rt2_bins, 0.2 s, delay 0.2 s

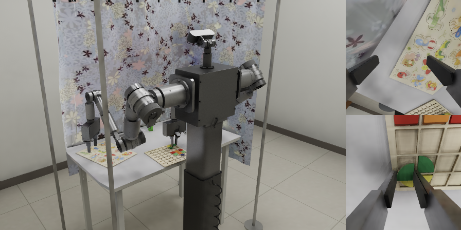R 323 -63 25, 1 1 -100, 7 100 1, 23. L 467 428 100, 3 2 -100, 65 -76 0, 80. Camera -1029 1088 868, 72 -61 -34, -64 -76 0

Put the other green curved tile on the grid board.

0 129 127 130 128 128 128 215 128 128 128 128 128 128 0
